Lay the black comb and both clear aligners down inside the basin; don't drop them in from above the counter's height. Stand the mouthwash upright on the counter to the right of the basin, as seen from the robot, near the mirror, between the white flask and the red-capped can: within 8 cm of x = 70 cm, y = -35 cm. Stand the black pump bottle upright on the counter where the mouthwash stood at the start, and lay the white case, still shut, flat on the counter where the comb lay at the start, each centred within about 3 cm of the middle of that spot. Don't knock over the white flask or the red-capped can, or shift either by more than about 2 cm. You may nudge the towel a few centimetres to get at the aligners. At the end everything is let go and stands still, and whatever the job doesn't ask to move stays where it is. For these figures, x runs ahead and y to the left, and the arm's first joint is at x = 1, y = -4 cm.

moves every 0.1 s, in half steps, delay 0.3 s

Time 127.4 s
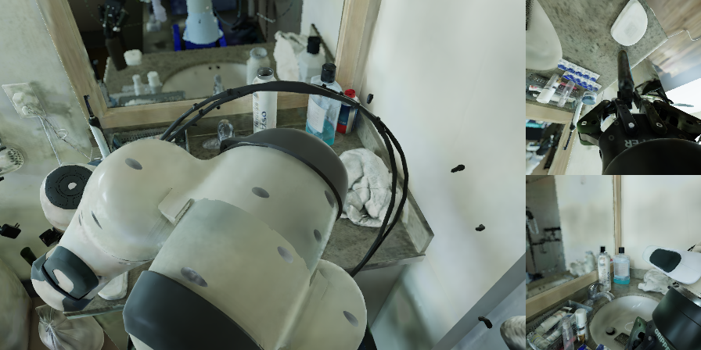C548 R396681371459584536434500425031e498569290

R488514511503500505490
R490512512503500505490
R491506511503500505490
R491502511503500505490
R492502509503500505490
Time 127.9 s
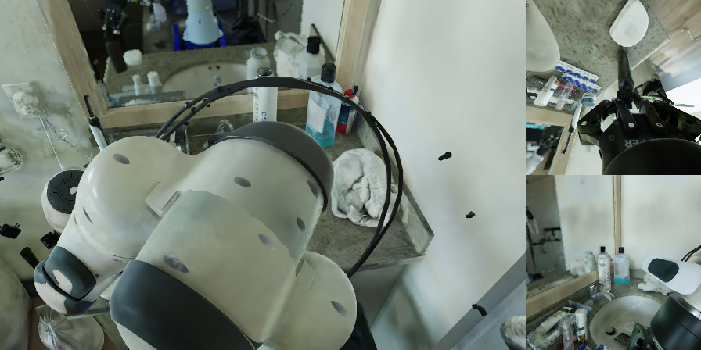C548 R396684371459584536434500425031e495569292

R492502509503500505490
R492502509503500505490
R494502508
R495502506
R497502503
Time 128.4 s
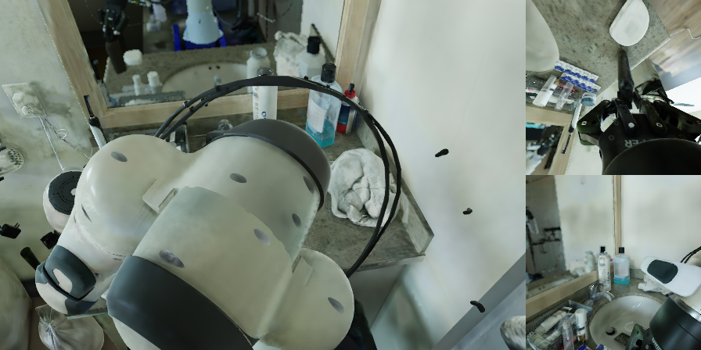C548 R395684372458583537434500425031e495569292

hold
hold
hold
hold
R501502498501500498529
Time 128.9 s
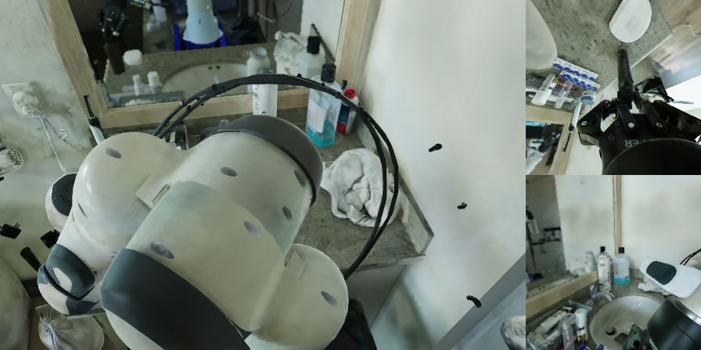C548 R394684373456582538434499425031e493569294

R501502498501500498529
R501502498498500499529
R501500498498500499522
R500498500500500500514
R500496500500500500505
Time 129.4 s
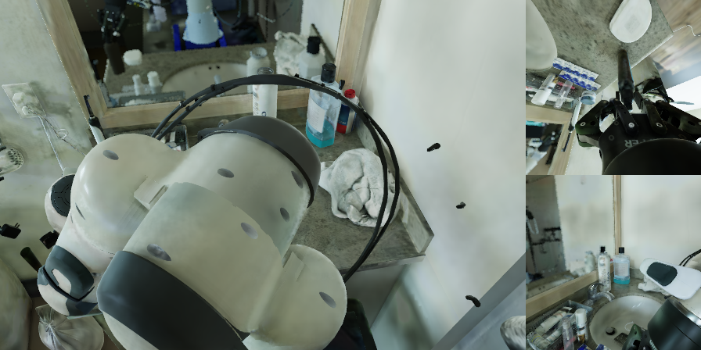C548 R394684373457582538434500425042e493569293

hold
hold
hold
hold
R500498497
hold
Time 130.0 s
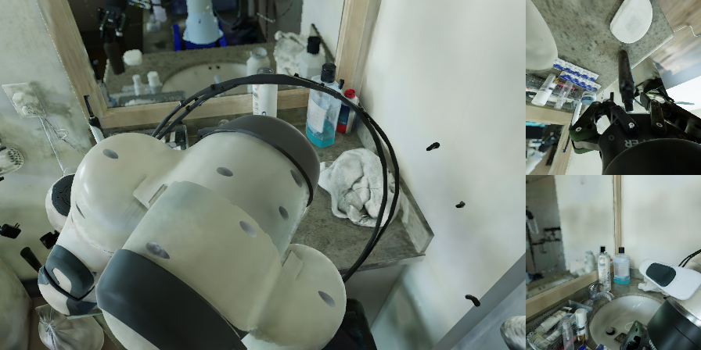C548 R395685373457582538434500425060e493569294

hold
R505478494
R511460491
R524426484
R536398478
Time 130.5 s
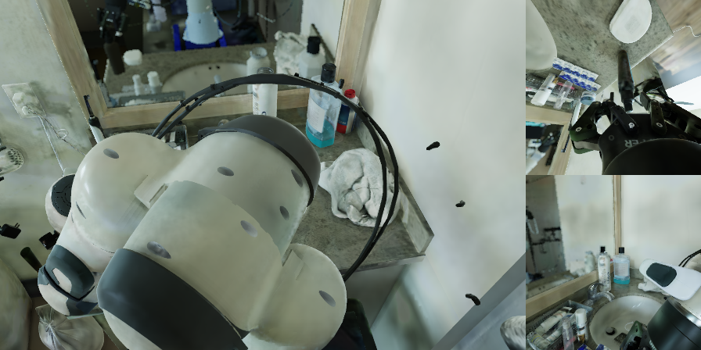C548 R394685373457582538434500425060e494569293

R558386481
R575384485
R580406489
R577428489
R554462488
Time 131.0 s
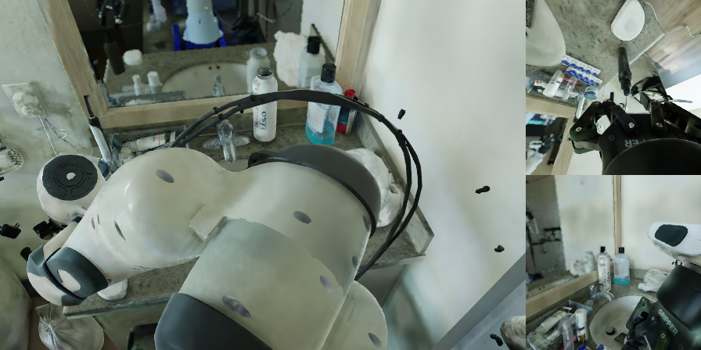C548 R398671371458582537433500425060e506571284

R533486489
R516504490
R509510492
R505512494
R503508497
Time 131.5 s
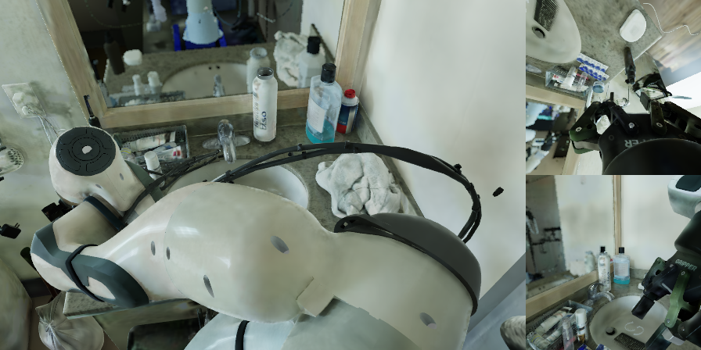C548 R408659371457582539433500426060e522577273

hold
hold
hold
hold
hold
